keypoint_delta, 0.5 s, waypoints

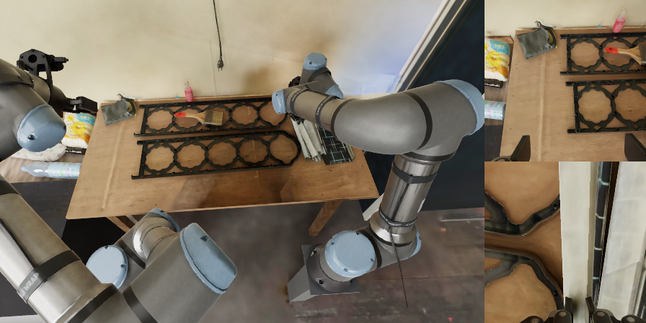R 236 887 756, 0 100 0, 97 0 25, 14. L -461 541 502, -4 88 48, 100 2 6, 88. Camera 973, -1 85 53, 100 2 0

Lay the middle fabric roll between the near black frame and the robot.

R409500339525500491477500510
